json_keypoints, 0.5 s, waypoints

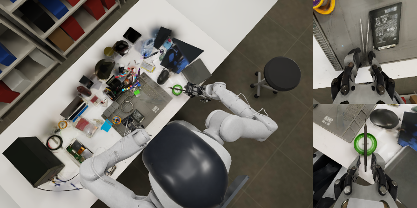R 243 -367 47, 67 41 -62, 53 -85 0, 30. L 312 56 17, 34 -6 -94, -18 -98 0, 20. Camera 196 -28 1264, 10 -11 -99, -73 -69 0
{"right": {"points": [163.1, -416.6, 121.0, 230.3, -346.0, 46.7, 256.6, -388.6, 46.8]}, "left": {"points": [271.4, 63.7, 130.1, 308.2, 36.5, 17.4, 315.6, 75.9, 17.4]}}

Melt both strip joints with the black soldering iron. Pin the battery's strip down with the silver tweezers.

{"right": {"points": [164.2, -416.4, 116.9, 231.6, -345.9, 42.6, 257.7, -388.2, 42.8]}, "left": {"points": [271.0, 64.2, 126.1, 307.5, 36.5, 13.5, 315.0, 74.5, 13.3]}}
